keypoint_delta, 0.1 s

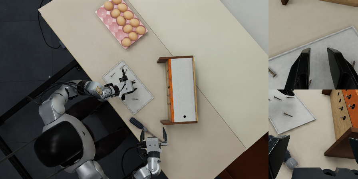R 85 1109 -136, 2 49 87, 99 -16 7, 82. L 0 1171 61, 77 60 23, 29 0 -96, 23. Camera 1221, 0 100 4, 100 0 0

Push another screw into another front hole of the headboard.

L485506502501501501496501509
